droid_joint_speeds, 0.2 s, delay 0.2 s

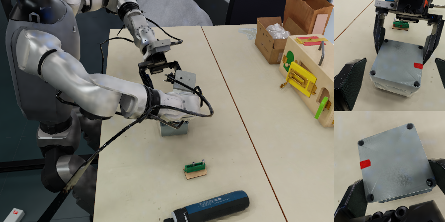R joints -77 -61 91 23 56 -11 62, 289 -93 62, -8 72 -69, 99 10 0, 75. L joints -71 58 -78 -19 -73 10 -3, 278 -42 111, 31 -87 -39, -94 -34 2, 78. Camera 224 -698 580, 6 76 -65, 100 -8 1

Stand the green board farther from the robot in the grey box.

[0.06, 0.05, 0.01, 0.05, -0.02, -0.05, -0.02, 0.25, 0.00, 0.00, 0.00, 0.00, 0.00, 0.00, 0.00, 0.01]
